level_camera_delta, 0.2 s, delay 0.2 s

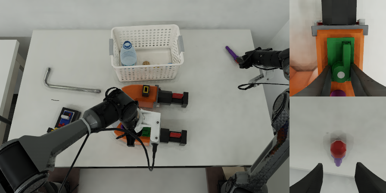R 413 802 512, -29 79 54, -88 0 -47, 39. L -18 758 197, 16 99 -3, -10 -1 -99, 24. Camera 856, 1 92 39, 100 -1 0

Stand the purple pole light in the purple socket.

R494525516499499499501 L496473500500500500510
